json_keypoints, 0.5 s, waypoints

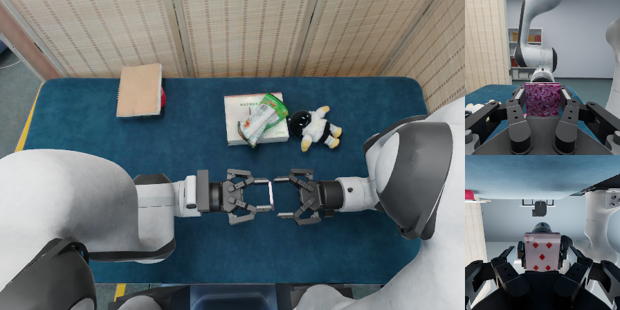R 291 -141 155, 1 100 0, -100 1 0, 81. L 291 -100 193, -1 -100 -1, -100 1 1, 53. Camera 131 -23 871, 37 -1 -93, -6 -100 -2
{"right": {"points": [289.8, -260.5, 154.3, 342.0, -141.2, 154.9, 240.7, -139.9, 154.5]}, "left": {"points": [292.6, 19.9, 193.6, 254.7, -99.8, 192.9, 328.1, -100.5, 192.4]}}

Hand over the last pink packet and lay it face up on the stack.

{"right": {"points": [289.7, -256.4, 155.0, 341.7, -137.0, 155.5, 240.6, -135.7, 155.0]}, "left": {"points": [294.6, 16.0, 194.6, 264.3, -103.7, 195.4, 322.6, -104.2, 195.5]}}
